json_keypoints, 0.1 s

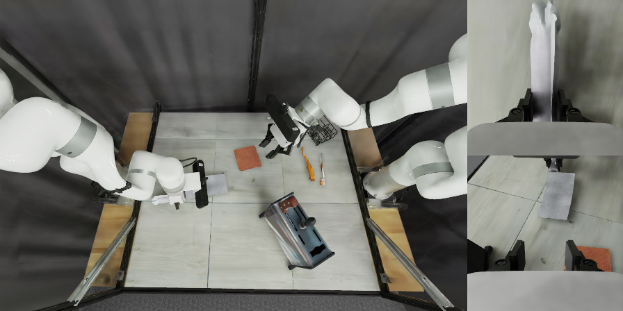R 69 -52 203, -35 60 -71, 91 39 -12, 46. L -63 292 35, -3 15 -99, 98 18 0, 27. Camera -276 66 880, 43 0 -90, 1 -100 0
{"right": {"points": [111.9, -124.5, 288.6, 39.5, -64.8, 206.9, 99.5, -39.3, 198.8]}, "left": {"points": [-60.3, 274.3, 153.5, -40.2, 296.1, 34.9, -86.4, 287.7, 34.8]}}

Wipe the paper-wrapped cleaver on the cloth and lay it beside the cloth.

{"right": {"points": [78.8, -131.0, 350.1, 8.4, -79.3, 261.4, 67.3, -48.9, 257.2]}, "left": {"points": [-75.8, 275.4, 144.5, -68.9, 295.1, 25.9, -88.6, 291.8, 25.9]}}
